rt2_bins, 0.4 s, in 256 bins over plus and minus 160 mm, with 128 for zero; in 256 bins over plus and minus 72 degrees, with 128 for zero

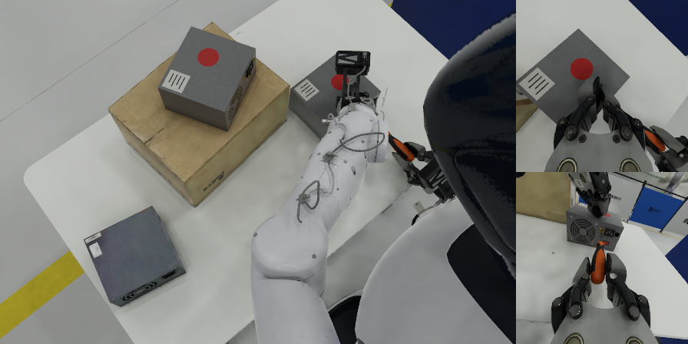R 269 -309 61, 100 0 0, 0 -97 26, 24. L 424 -303 107, 45 -62 -64, -73 -67 13, 0. Camera 145 224 1082, 27 -23 -93, -66 -76 0

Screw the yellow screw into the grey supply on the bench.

0 128 128 128 54 127 128 255 128 128 128 128 128 128 255
